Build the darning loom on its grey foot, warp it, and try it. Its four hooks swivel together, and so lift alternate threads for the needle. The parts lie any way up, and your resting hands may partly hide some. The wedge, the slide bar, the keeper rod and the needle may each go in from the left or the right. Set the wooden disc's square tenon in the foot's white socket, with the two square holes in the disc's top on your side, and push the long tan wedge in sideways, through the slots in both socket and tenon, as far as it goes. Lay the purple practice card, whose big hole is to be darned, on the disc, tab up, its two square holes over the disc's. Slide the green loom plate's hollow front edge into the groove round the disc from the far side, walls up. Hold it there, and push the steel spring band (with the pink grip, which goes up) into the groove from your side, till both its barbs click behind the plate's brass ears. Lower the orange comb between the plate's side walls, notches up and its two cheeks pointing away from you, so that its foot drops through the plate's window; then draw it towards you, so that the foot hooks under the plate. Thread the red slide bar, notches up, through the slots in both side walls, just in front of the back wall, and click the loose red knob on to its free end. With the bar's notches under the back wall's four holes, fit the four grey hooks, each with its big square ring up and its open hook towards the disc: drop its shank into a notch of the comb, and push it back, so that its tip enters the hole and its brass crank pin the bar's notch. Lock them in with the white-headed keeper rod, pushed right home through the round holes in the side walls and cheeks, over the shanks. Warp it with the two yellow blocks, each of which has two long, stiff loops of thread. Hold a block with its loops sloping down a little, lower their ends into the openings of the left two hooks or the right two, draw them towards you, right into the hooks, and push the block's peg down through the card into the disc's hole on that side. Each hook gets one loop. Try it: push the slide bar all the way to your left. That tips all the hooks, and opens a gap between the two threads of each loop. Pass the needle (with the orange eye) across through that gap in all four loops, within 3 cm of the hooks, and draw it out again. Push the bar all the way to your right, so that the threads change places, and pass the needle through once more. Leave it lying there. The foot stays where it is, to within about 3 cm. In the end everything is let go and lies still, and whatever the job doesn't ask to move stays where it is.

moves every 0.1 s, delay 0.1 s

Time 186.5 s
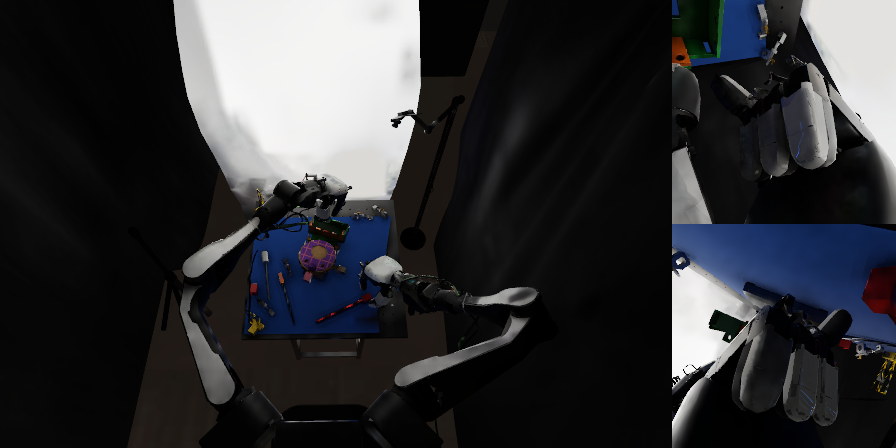C558 R523790366427560466542499409037 L496760418541578453565511575014

L512498500498506502500
L510498499498504501500
L509499500498507502500
L508499501498511504500
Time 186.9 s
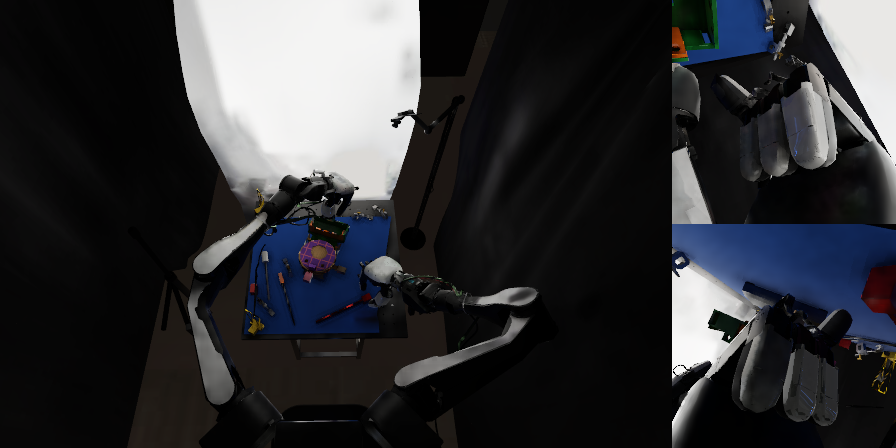C558 R522790366427560466542499409037 L499760419534579448571514569015

L510499500497510503500
L509498499497505501500
L506499498
L503500499
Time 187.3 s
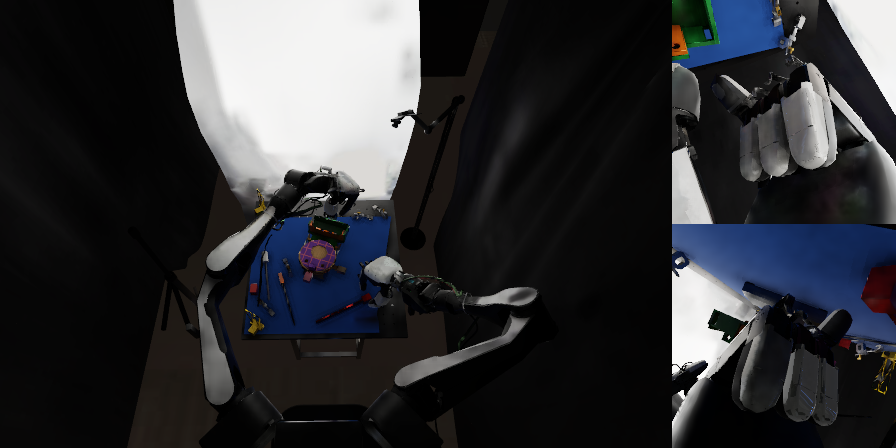C558 R522790366427560466542499409037 L501760419527578444576518562015

hold
hold
hold
hold
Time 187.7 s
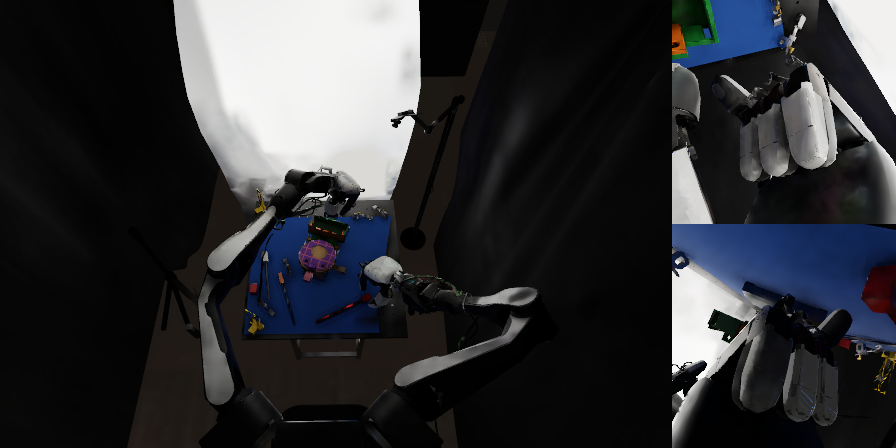C558 R522790366427560466542499409037 L501760419527578444576518562015

hold
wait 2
R501507501
R501514502
R500518500
